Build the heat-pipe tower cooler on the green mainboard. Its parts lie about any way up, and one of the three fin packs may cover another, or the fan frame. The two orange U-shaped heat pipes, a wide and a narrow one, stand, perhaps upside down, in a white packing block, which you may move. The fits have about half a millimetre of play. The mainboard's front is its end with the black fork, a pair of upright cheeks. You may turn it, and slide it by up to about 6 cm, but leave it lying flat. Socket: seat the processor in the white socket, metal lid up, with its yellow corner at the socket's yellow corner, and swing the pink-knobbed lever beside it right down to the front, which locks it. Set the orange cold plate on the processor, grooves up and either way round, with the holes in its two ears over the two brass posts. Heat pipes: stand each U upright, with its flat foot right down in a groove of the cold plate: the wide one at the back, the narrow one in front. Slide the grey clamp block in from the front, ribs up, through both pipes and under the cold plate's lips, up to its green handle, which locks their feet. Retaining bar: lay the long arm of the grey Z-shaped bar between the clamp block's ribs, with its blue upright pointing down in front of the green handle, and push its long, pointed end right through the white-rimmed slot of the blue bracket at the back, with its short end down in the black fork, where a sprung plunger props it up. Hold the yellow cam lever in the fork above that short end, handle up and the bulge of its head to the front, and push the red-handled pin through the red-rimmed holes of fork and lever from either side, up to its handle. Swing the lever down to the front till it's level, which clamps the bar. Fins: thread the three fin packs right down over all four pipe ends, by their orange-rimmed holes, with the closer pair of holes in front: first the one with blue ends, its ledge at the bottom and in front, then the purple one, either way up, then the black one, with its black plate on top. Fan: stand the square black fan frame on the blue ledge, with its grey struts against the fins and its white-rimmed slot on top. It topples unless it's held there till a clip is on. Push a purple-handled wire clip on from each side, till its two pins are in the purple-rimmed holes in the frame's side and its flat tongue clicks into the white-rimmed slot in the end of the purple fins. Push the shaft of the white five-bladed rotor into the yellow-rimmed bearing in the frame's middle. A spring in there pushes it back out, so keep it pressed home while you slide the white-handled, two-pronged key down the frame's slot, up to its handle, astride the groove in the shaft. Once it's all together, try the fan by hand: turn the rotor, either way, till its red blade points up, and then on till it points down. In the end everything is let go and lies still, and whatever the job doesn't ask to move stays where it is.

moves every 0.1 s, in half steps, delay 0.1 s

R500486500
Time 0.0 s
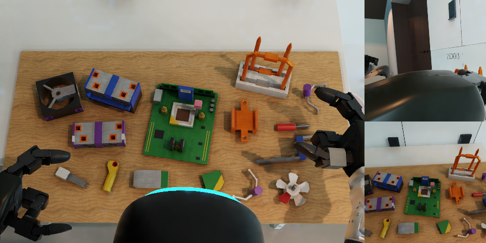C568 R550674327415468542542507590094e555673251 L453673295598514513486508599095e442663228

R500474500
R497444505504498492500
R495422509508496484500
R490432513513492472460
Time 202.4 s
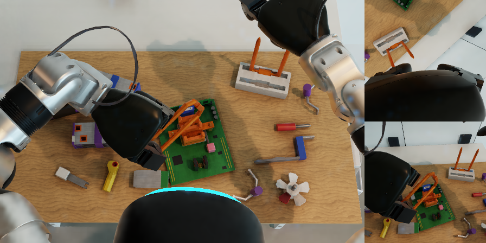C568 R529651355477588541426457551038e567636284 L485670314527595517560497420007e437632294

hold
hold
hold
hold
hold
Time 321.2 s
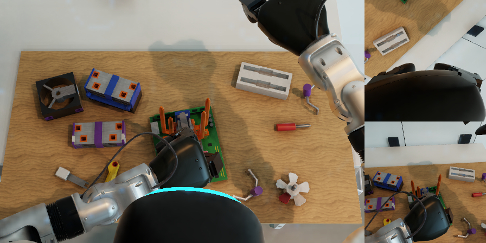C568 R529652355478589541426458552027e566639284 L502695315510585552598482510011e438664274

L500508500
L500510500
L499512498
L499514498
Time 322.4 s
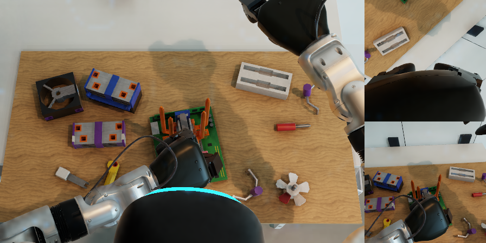C568 R529652355478589541426458552027e566639284 L502698316511584554598481511011e439665274

L499510493494500502493
L498510494494500502493
L498510494494500502493
L498508494
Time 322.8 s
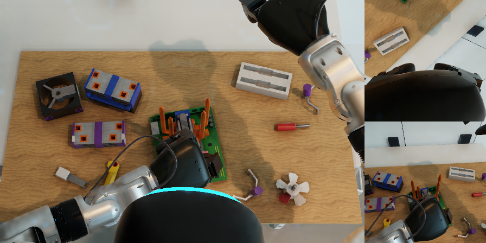C568 R529652355478589541426458552027e566639284 L502698316511584553597480511011e439665274

L498508494
L499504496
hold
hold
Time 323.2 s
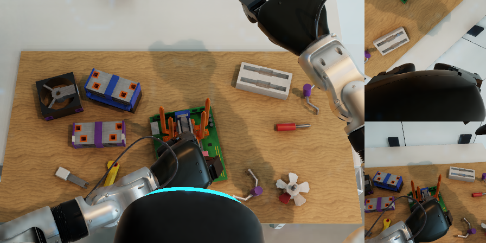C568 R529652355478589541426458552027e566639284 L502699314511585551598481510011e439665274

hold
L498500504
L497500510
L497500512
L497500515
L495498517
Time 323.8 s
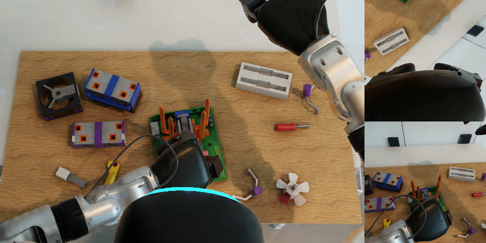C568 R529652355478589541426458552027e566639284 L502699315511585551598481510011e439665274

L495498517
L497498515
L495498517
L495498517
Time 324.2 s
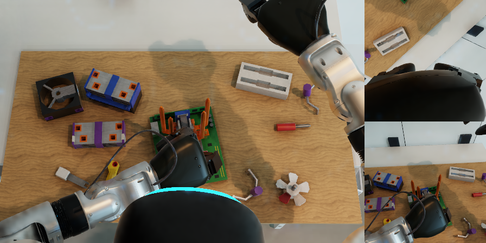C568 R529652355478589541426458552027e566639284 L502699317511585551598481510011e440665275

L495496517
L495496517
L495496517
L496496514
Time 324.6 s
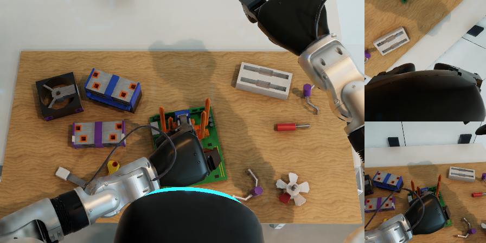C568 R529652355478589541426458552027e566639284 L501699319511586550598481510011e440665276

L496496511
L496496511
L496496511
L496496511
L496496511
L496496511
L496496511
L496496508501498502514
L497496505501498502514
